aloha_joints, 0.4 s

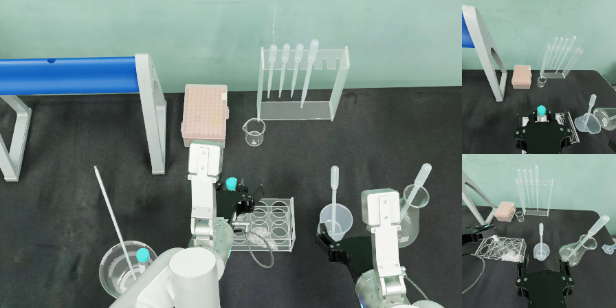R joints 4 34 -21 -122 61 49 -45, 475 -187 134, 80 9 -60, 11 -99 0, 70. L joints -30 9 48 -93 -59 33 51, 555 -5 129, 81 -19 -55, -10 -98 19, 19. Camera 170 -2 984, 46 0 -89, -1 -100 0
[-0.519, 0.165, 0.836, -1.617, -1.031, 0.573, 0.888, 0.27, 0.069, 0.595, -0.369, -2.125, 1.063, 0.848, -0.786, 0.99]

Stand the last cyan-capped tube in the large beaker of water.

[-0.589, 0.153, 0.795, -1.709, -1.070, 0.687, 0.972, 0.21, 0.069, 0.595, -0.369, -2.125, 1.063, 0.848, -0.786, 1.00]
